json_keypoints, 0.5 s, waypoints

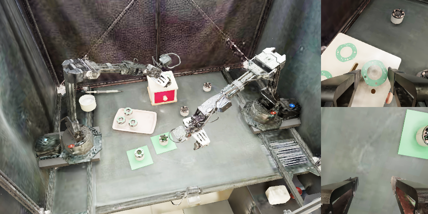R -134 -40 97, -5 17 -98, 95 30 1, 52. L 245 -7 141, 31 -61 -73, -89 -45 0, 41. Camera -703 218 1040, 65 -13 -75, -20 -98 0
{"right": {"points": [-128.3, -61.0, 214.6, -168.6, -51.3, 96.3, -99.7, -29.4, 96.7]}, "left": {"points": [207.8, 66.1, 227.7, 217.9, -21.3, 140.6, 272.4, 6.5, 140.5]}}

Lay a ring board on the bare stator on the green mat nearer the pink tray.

{"right": {"points": [-128.3, -61.1, 214.5, -168.9, -51.3, 96.2, -99.4, -29.2, 96.7]}, "left": {"points": [41.2, 129.5, 202.3, 27.0, 43.0, 116.7, 76.0, 48.9, 116.8]}}
